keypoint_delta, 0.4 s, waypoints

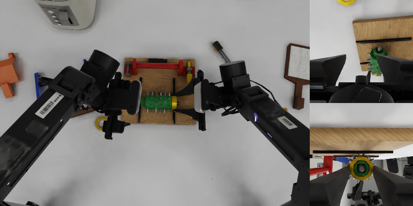R 68 710 175, -87 50 1, -1 0 -100, 42. L -70 668 138, 41 91 -6, 12 1 99, 61. Camera 759, 0 97 24, 100 0 0

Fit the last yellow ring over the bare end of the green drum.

R500500500499500459501500542 L523525463408521516385522511
